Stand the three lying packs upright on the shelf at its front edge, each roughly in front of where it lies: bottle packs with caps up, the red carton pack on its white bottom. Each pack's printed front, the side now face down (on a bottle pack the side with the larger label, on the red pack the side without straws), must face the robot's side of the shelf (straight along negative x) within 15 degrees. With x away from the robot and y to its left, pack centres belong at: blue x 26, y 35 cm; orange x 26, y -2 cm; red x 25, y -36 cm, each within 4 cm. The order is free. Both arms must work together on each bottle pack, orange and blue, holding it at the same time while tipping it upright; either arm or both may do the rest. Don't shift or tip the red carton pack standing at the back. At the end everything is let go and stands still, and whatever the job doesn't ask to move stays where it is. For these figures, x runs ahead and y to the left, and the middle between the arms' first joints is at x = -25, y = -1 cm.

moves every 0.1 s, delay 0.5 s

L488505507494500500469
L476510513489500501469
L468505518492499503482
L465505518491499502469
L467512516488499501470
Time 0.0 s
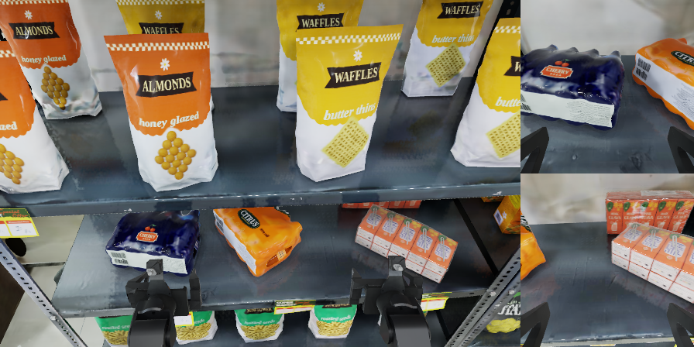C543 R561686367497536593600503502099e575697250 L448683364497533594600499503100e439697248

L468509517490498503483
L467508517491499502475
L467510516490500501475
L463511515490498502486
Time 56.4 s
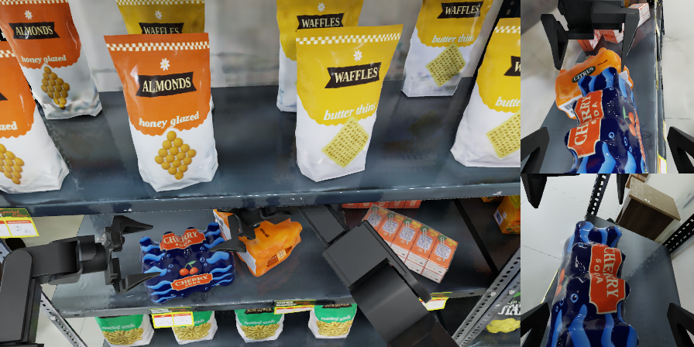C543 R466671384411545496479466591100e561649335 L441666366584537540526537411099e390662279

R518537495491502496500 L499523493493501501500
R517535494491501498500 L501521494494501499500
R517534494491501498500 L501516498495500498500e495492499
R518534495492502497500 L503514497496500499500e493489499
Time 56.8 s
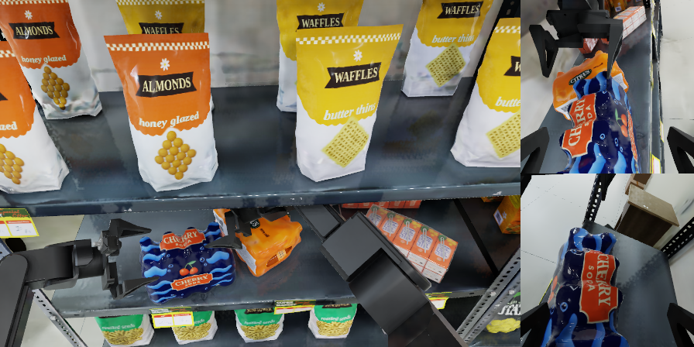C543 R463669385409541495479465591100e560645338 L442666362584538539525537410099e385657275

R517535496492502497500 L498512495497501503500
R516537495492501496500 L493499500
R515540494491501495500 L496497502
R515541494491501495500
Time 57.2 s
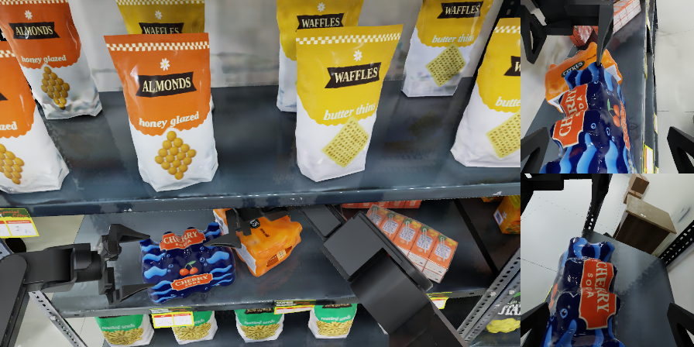C543 R463667385407537494480465592100e561645338 L441668361584539537524535409099e383654274

R515541494492501495500
R515541494492501494500 L500502499
R513536495493501495500 L501502499
R508524496495501497500
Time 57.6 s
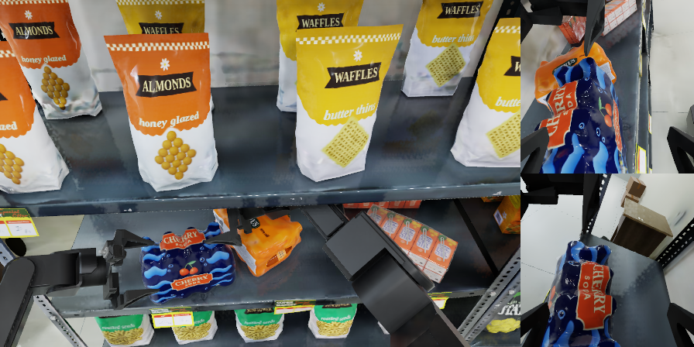C543 R464665385406535494481464591100e561645337 L442672360584541535523532408099e382653274

R503510498
R501501499
hold
hold
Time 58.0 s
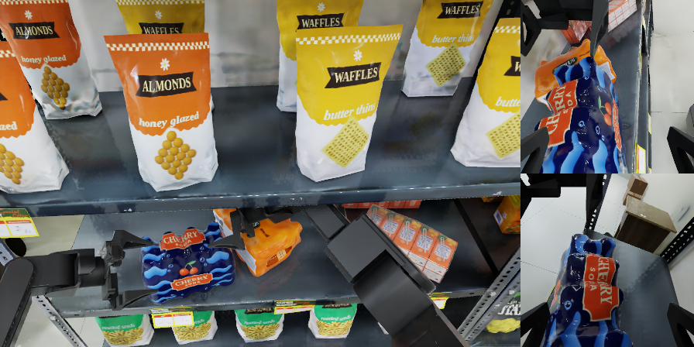C543 R466670385407536493481469593100e562646337 L442672360584541535523531408099e381652274

R510501501 L501498485
R520502501 L502498470500499500500
R525503502 L503500459
R527505501501500499496 L505500461500495498500
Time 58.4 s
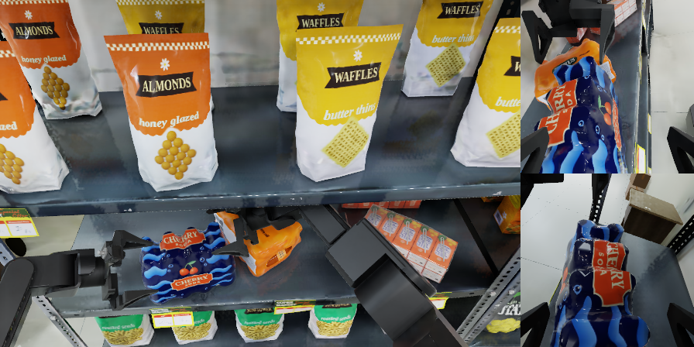C543 R467675384408538493481472594100e563647336 L442672360584541535523531408099e381652273

R527507500 L506497465502488496500
R521518505503500497471 L506504467501487497500e493495451
R513526509504501495474 L508503475500488496500e498499462
R503518504502500497488 L507499486501493497500
R499515505502501497473 L505496492502494497500
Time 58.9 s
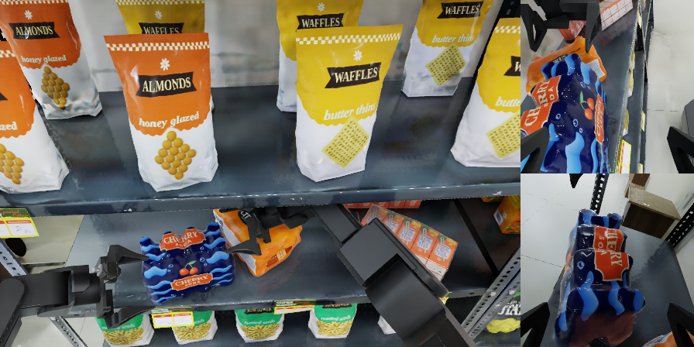C543 R476675386408539493482472594099e568647336 L441672351582541539528531409099e378650263

R497513507503501498472 L504498495501492496500
R496514505502500498485 L506501492500493495500
R495511504502500498500 L509502492500495495500
R495505503 L506499496501496496500
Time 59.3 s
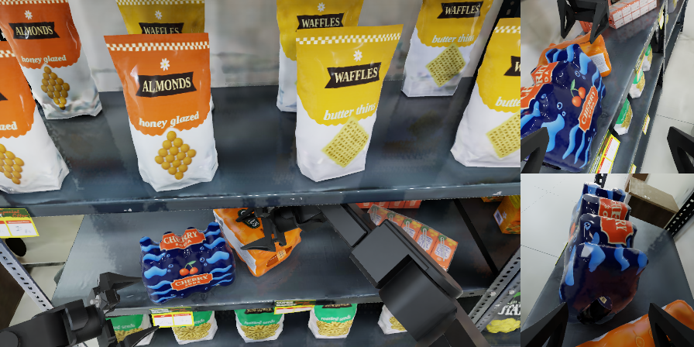C543 R484683388409542495481469593068e573647335 L442675341574539555546529416099e376649246

R495499502 L505500495501492496500
R495499501 L504503494501488496500
R495499500 L508503490500491494500
R495499500 L508501492501490494500
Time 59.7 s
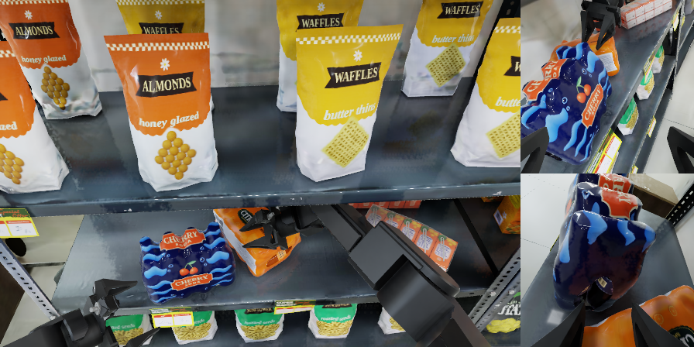C543 R485689390410544498482467593039e571646336 L442675340569536563556529422099e377650240

R495499500 L504500495502488495500
R496499500 L507501492501490494500
R497499500 L506501494500495496500
L503497497501498497500
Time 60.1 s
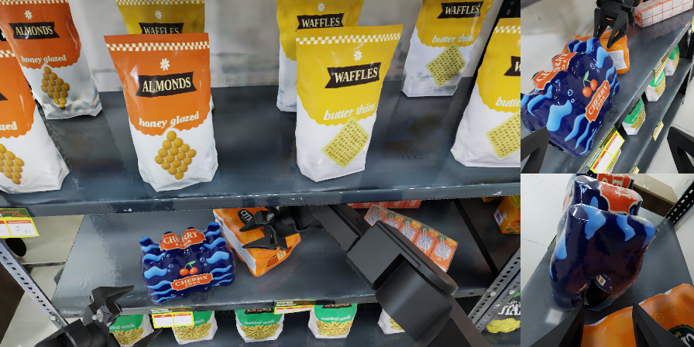C543 R485690391410544498482466592040e570646336 L442676339561534571566528430099e381654235

L501497499
L502498499
L502499499
L502499499
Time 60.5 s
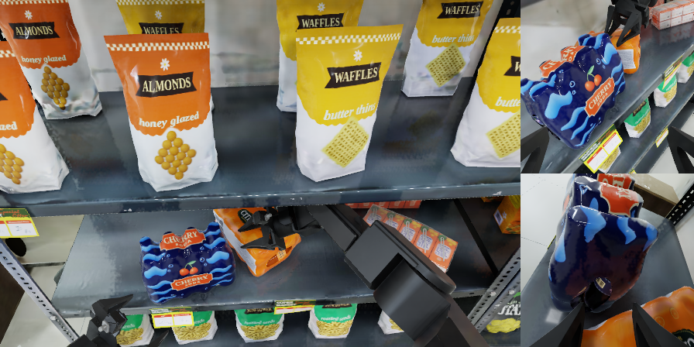C543 R483690391411545498481466592040e570646336 L443678337552531579576526440099e386660228

L502499499
hold
hold
hold
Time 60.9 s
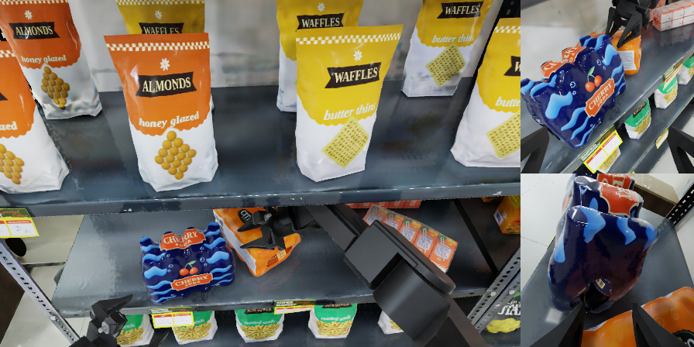C543 R483690391411545498481466592040e569646336 L443677337552530580576526441099e387661227

hold
R495500496
R490500493
R485499490
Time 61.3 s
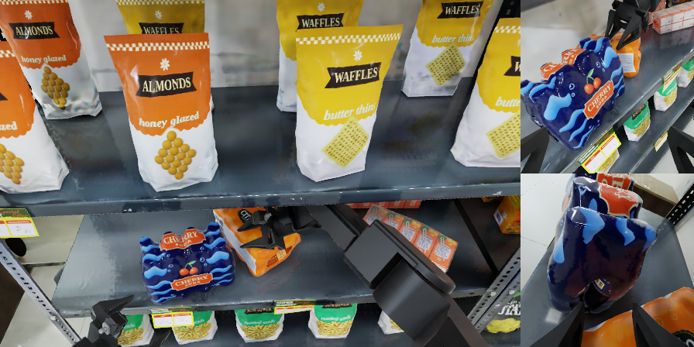C543 R483690391411545498481466592040e569646336 L443677336552529580577525441099e388662227

R483500486
R483499487499501503500
R486498491499502503500
R485496491499503503500
R481496488499504503500
R475496483499503505500
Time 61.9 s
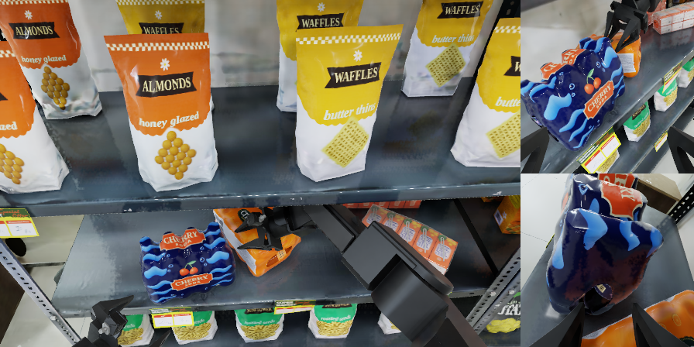C543 R481690390412548499480466592040e569647336 L443677336552529581577525441099e388662227

R471497480499503505500
R468497479499503505500
R468497478499502505500
R470498480498501504500
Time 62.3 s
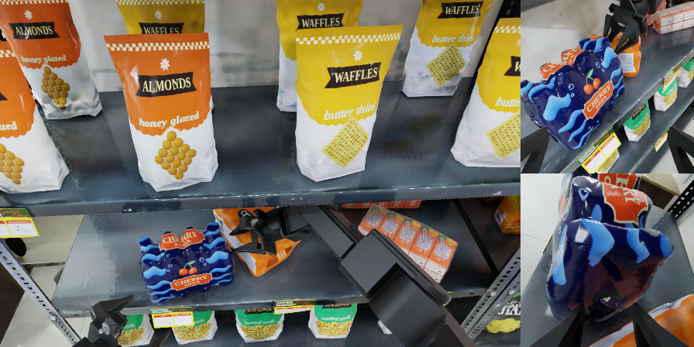C543 R478691389413550504485466593040e568652333 L443677336552529581577525441099e388662227

R474499483498500504500
R480500487498500503500
R483501489498499502500
R485501490498499503500
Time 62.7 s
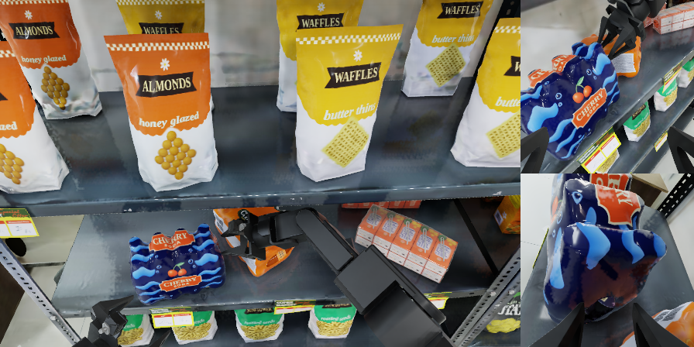C543 R472690387413548513494465593040e567659329 L443677336552529581577525441099e388662227

R485502491498499503500
R490502490498499502500
R496502491
R501503492e506502498
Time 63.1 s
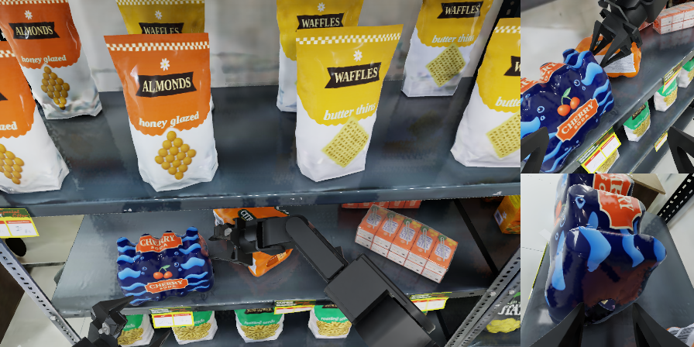C543 R465689384413547515496465593040e563662327 L443677336552529581577525442099e388662227

R502503493e507502498
R502504493
R502502495
R501502495
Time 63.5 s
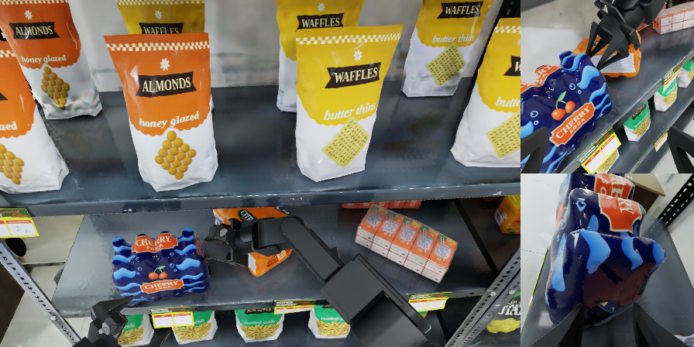C543 R463689383413547514497465594040e561662327 L443677336552529581577525441099e388662227

R500502495
R500502496
R500502497
R500502498
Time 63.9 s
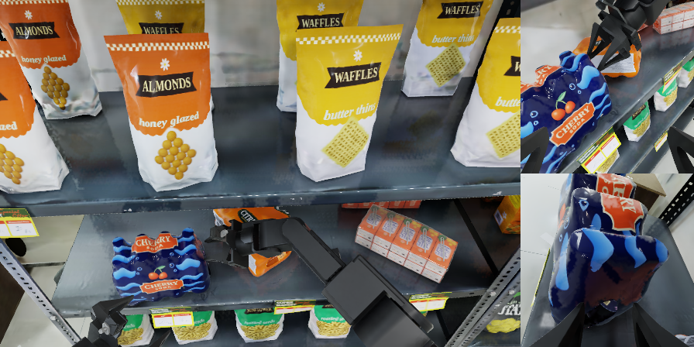C543 R463689382412546514497466594040e562662327 L443677336552529581577525442099e388662227

R501502498
R501502499
R501502499
hold
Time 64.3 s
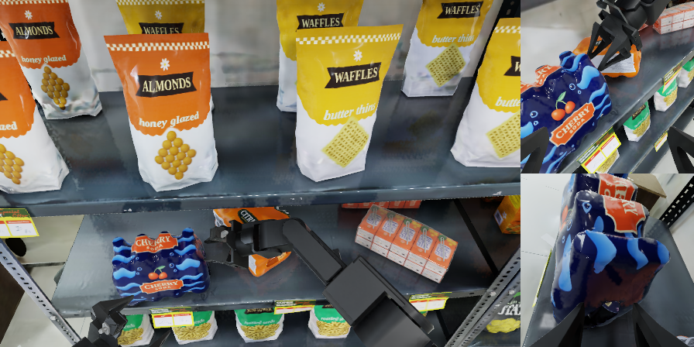C543 R463689382412546513497466594040e562663327 L443677336552529581577525442099e388662227

hold
R497501502500499500500
R494501505
R491500505
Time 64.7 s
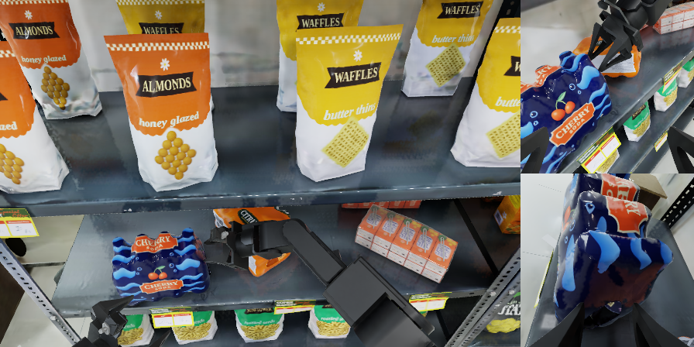C543 R463689381412545513496466594040e563663327 L443677336552529581577525442099e388662227

R486499502501501498500
R500500500500500500500
R500500500500500500500
R503501503
R502500504
R504495504
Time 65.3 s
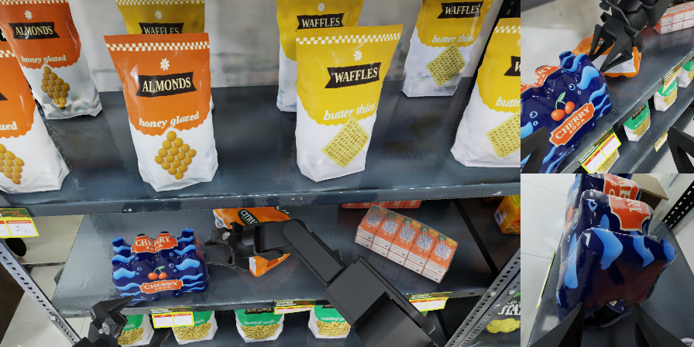C543 R463690381411545512496467594040e563663327 L443677336552529581577525442099e388662227

R507493504
R507492505
R506494506
R503495505
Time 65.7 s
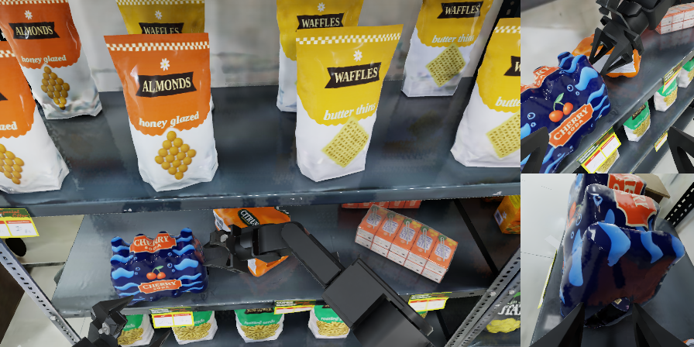C543 R462692380412545512496468595040e562663326 L443677336552529581577525442099e388662227

R503495505
R502495505
R502495505
R503495505
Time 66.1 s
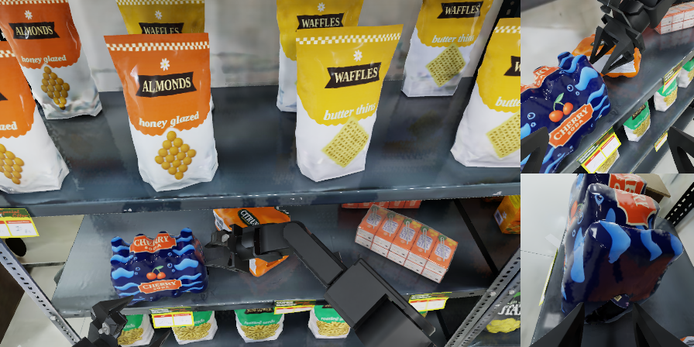C543 R464691380412546512495467594040e563663326 L443677336552529581577525442099e388662227

R502495504
R502496504
R500497502
R500498502
R500498501
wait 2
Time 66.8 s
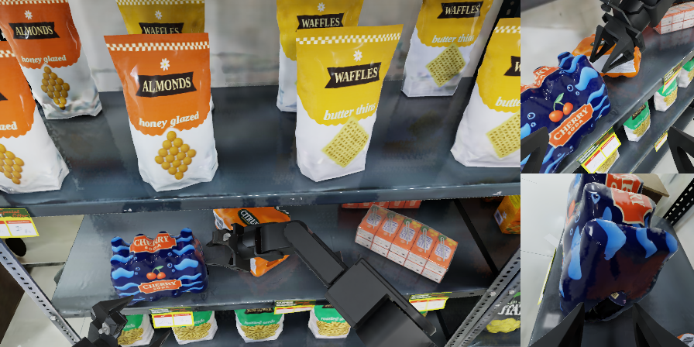C543 R464691380412546512496467594040e563663326 L443677336552529581577525442099e388662227

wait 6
R493500504501499500500
R487499508501497500500
R486502506501499498500
R483506497500501497500
R482510490
R480510489
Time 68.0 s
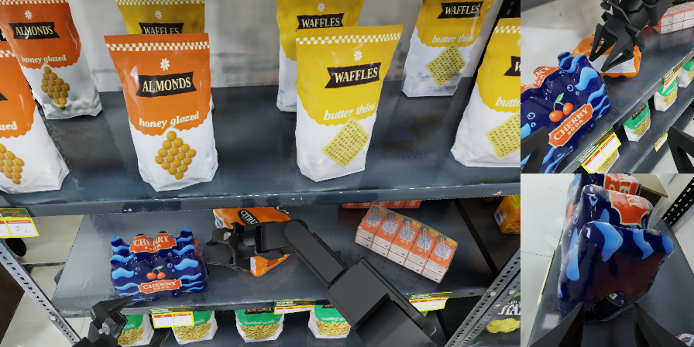C543 R464690381411545512496467594040e563663327 L443677336552529581577525442099e388662227

R475509489
R470508487498498500500
R468508487498497499500
R470509488499497499500e479492505
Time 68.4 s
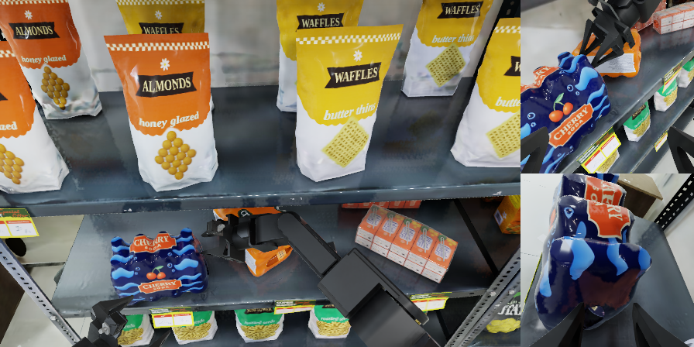C543 R461687385412545515497464593040e560659329 L443677336552529581577525442099e388662227

R471509488499497498500e480491505
R473511487499497497500
R472509488499498498500
R470509486499497499500
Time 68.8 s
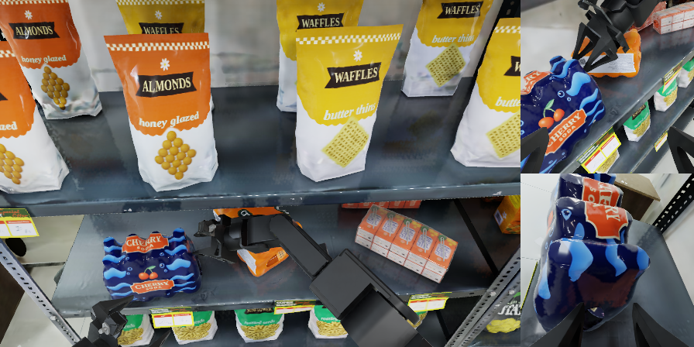C543 R455687385412544516499465594040e556659330 L443677336552529581577525442099e388662227

R500500500500500500500
R500500500500500500500
R505501504
R502510501
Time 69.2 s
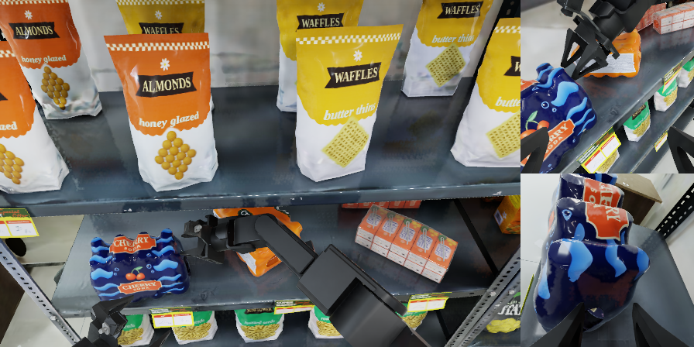C543 R449687384412544515498465594040e551656331 L443677336552529581577525442099e388662227

R503506498
R506504497
R506504498
R503503499
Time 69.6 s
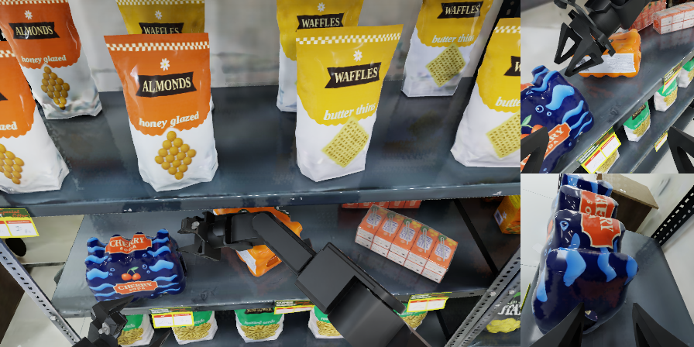C543 R447684385411542516500463593040e550656332 L443677336552529581577525442099e388662227

R500506497
R499506496
R499506497
R499506497
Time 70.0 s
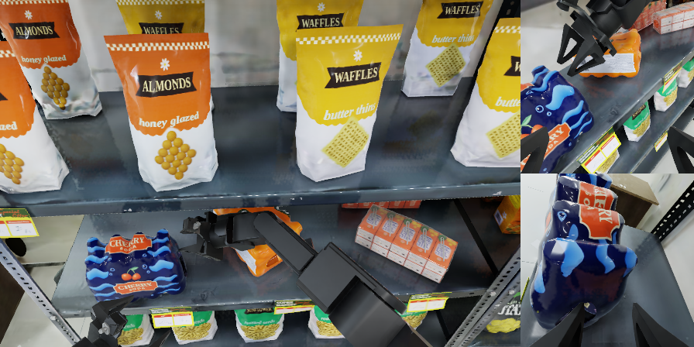C543 R449684386411543517500463593040e551656332 L443677336552529581577525442099e388662227

R500506497
R499505497
R499503498
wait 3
R501506496493501500487
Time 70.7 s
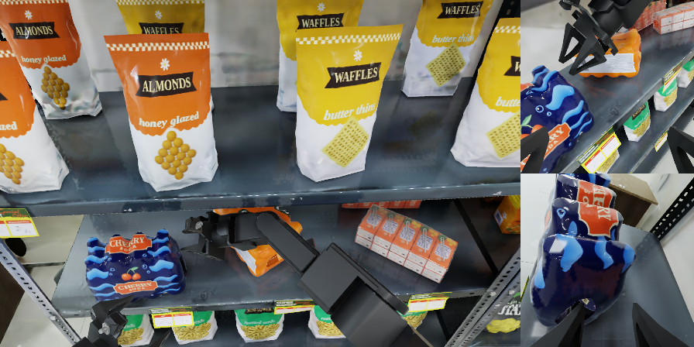C543 R450685386411543517500463593040e551656331 L443677336552529581577525442099e388662227

R503511493486502500487
R504515493483503500481
R502517492483504500488
R500518490484503501487
R499520488484503501493
R499524491489502500493
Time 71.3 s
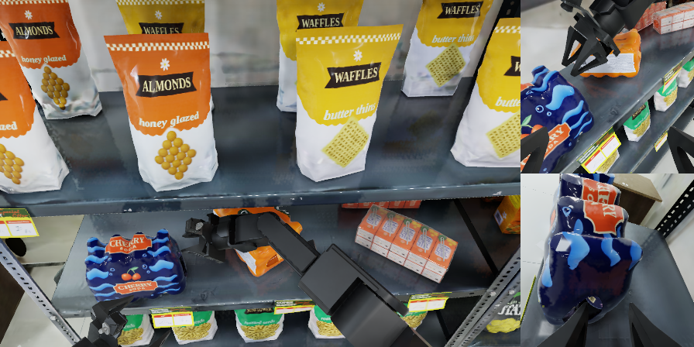C543 R450686384412545514500469595030e551657331 L443677336552529581577525442099e388662227

R496525491495501501500e496500500
R492518493e494496502
R490511493499498497500
R490502497
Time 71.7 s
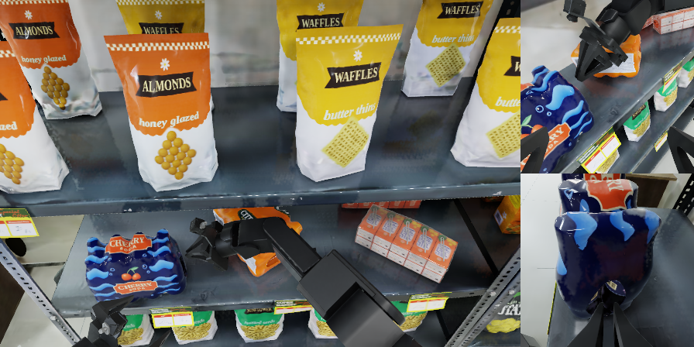C543 R452693381413548507504492600005e550660329 L443677336552529581577525442099e388662227

R488498495
R490496496
R488496494
R486496492
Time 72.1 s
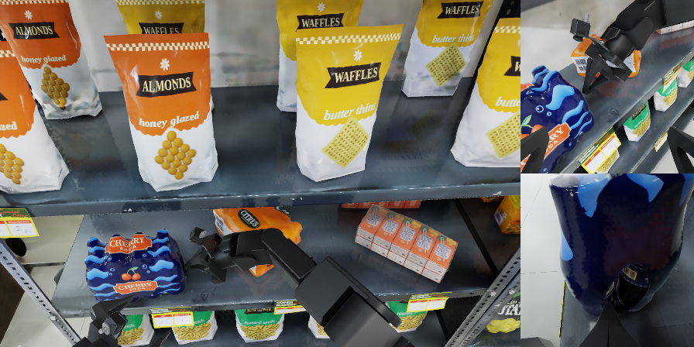C543 R450700378412548505506500600000e548661328 L443677336552529581577525442099e388662227

R484496490
R482496488
R480496486e493498501
R479496485e493497501
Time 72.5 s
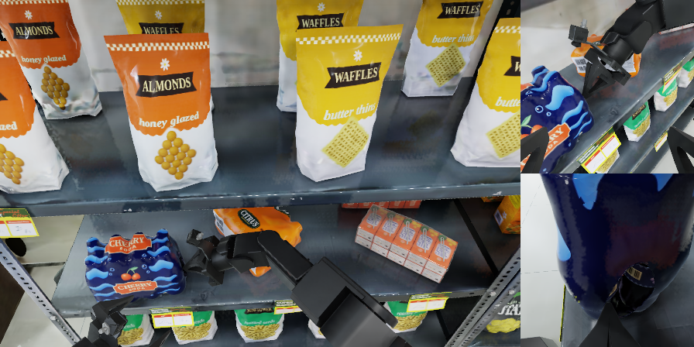C543 R449702377413549505507501600000e547661328 L443677336552529581577525442099e388662227

R481497484502496500500
R486496490
R487495490
R493493490
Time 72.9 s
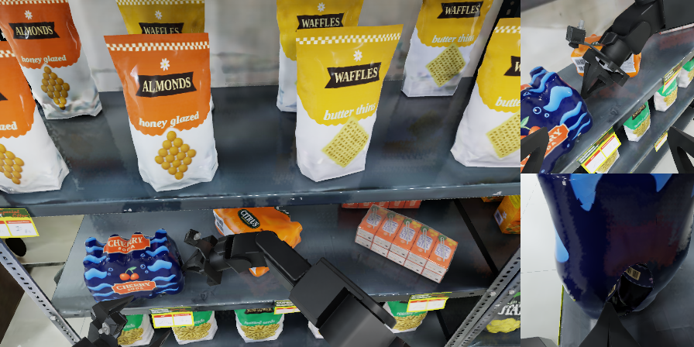C543 R448702377414550507508501600000e546661328 L443677336552529581577525442099e388662227

R498491490
R502491492500498502500
R504492496e511499502
R505492499e511497503
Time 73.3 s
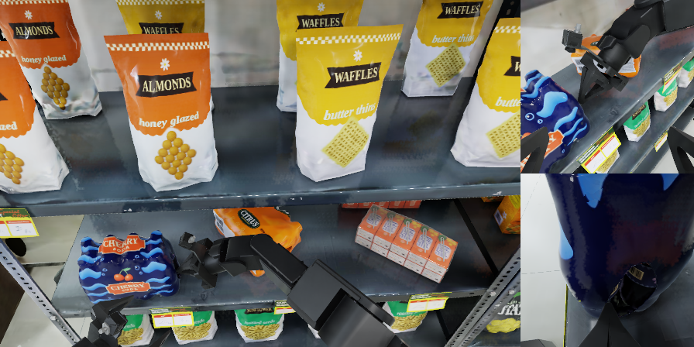C543 R445702376414550507508500600000e545660328 L443677336552529581577525442099e388662227

R508497499503498499500
R508494502
R508494502
R506495501
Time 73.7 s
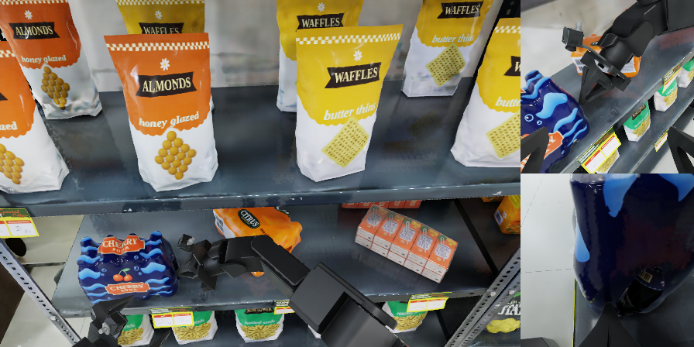C543 R445700373413549505506501600000e547662327 L443677336552529581577525442099e388662227

R503496501
R501497501
R501498501
R501498501
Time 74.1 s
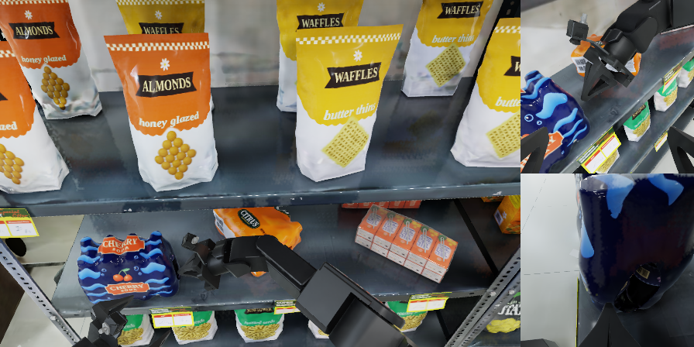C543 R448699373413548505505500600000e550662327 L443677336552529581577525442099e388662227

R501498501
R501498501
R501499501
hold
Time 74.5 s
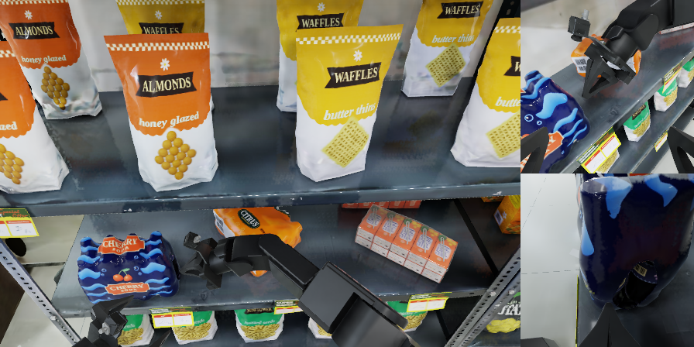C543 R448698373413549505505500600000e551662328 L443677336552529581577525442099e388662227

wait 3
R515482499500500499514
R530464498501500499506
R536462500508501502512
R533474498512502501508
R527484492511501499507
R528487492513500499517
R533488497517501498516
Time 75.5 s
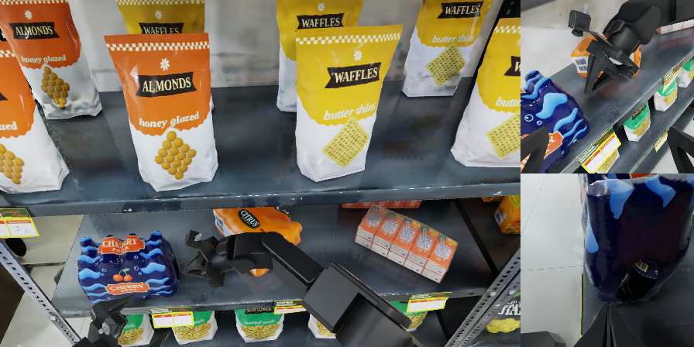C543 R452694372414551504505501600005e555662327 L443677336552529581577525442099e388662227

R523492498511501499509
R523494496511501499518
R526492496516502499517
R522493494510501500509
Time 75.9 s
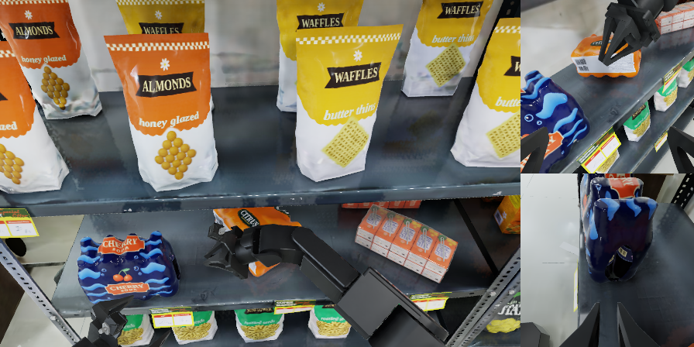C543 R466685372415551512506486599018e570665324 L443677336552529581577525442099e388662227

R526496497510502498517
R527491498516502498517
R520493495511501500509
R526497497510502499517
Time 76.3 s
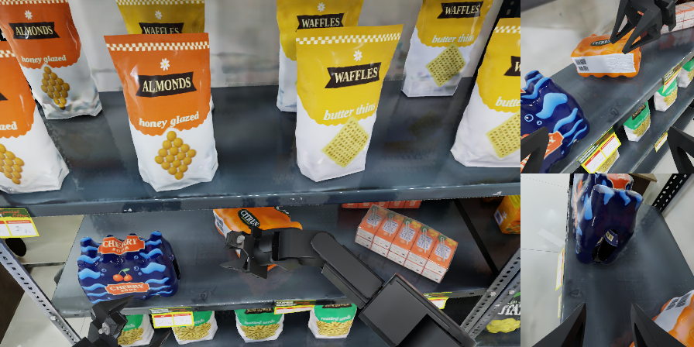C543 R477682372416549524507466594041e581666321 L443677336552529581577525442099e388662227

R528493498515502498516
R522494495510501499509
R526497499511502498516
R527494501516502497515
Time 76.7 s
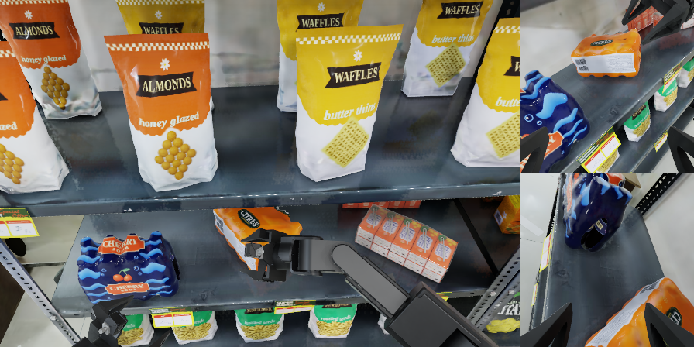C543 R487679372418546534507449586061e591666316 L443677336552529581577525442099e388662227

R534498503516502494515
R536504510516504493509
R529508516516504492506
R524514517514503491500
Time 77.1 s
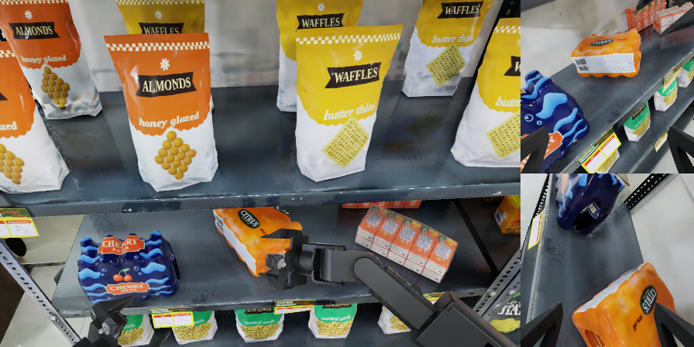C543 R497678372420541543508435576080e601665310 L443677336552529581577525442099e388662227

R523519520512504490500
R526523525512505489500
R518518516506503493500
R517518517506504493500
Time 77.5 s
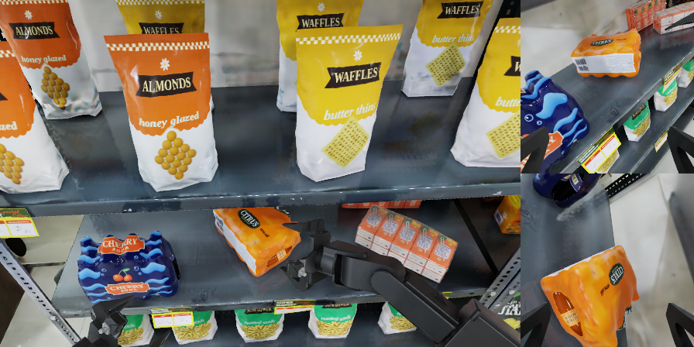C543 R510676377425534557505417556098e609663306 L443677336552529581577525442099e388662227

R520516522512504491500
R516518517506503493500
R512526516503503494500
R509527520507503494500
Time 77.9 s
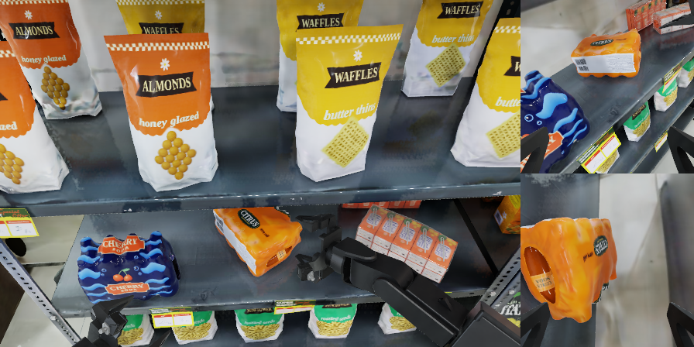C543 R519680385431529567497407537099e612661305 L443677336552529581577525442099e388662227

R509532521505503494500
R498534514501501497500
R494531510e481514504
R493527508
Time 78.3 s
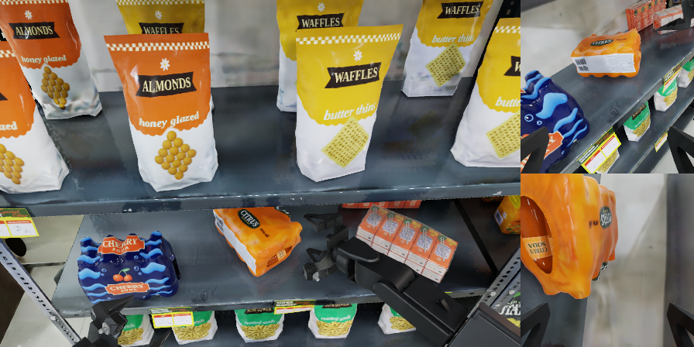C543 R525684392436525573490404525099e611661305 L443677336552529581577525442099e388662227

R494524505
R498519505
R498517504
R497515502
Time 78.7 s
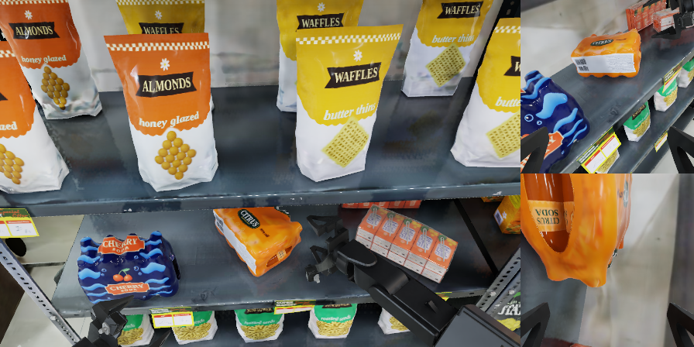C543 R527693398439523576485403517099e608663306 L443677336552529581577525442099e388662227

R496512501
R497512500
R497513499
R496511499
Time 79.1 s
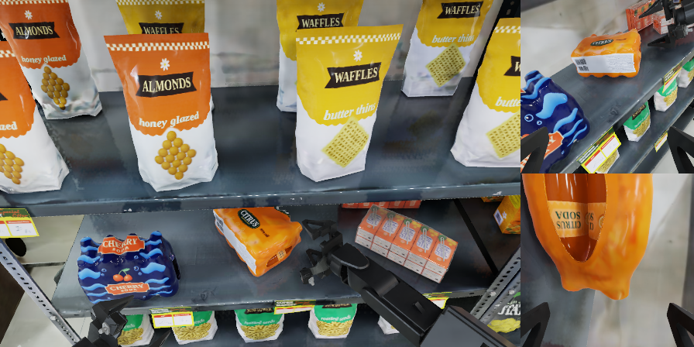C543 R525700401439523576485403518099e603666308 L443677336552529581577525442099e388662227

R496512498
R496511498
R496510497
R496509497
